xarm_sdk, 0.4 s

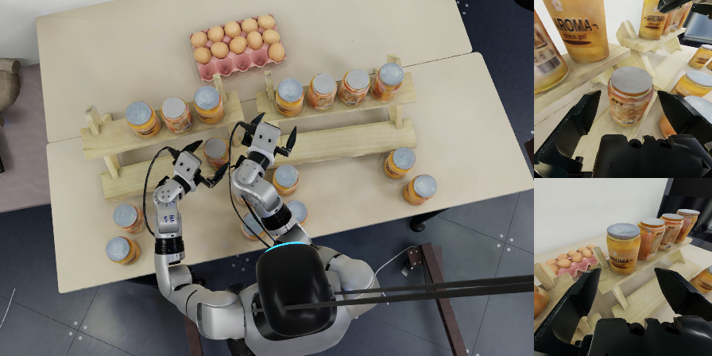R 395 -45 196, 79 -55 -27, -57 -82 0, 74. L 376 116 113, 63 -73 -27, -75 -66 2, 81. Camera 12 48 1270, 24 -4 -97, -17 -99 0
right.set_servo_cartesian([395.5, -44.9, 196.0, -179.0, -74.1, -35.6])
right.set_gripper_position(774)
left.set_servo_cartesian([375.6, 116.3, 112.6, 175.4, -74.2, -44.5])
left.set_gripper_position(843)

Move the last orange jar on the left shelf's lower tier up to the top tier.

right.set_servo_cartesian([395.5, -44.9, 196.2, -179.0, -74.2, -35.7])
right.set_gripper_position(771)
left.set_servo_cartesian([383.1, 107.5, 103.8, 178.0, -73.8, -47.3])
left.set_gripper_position(425)
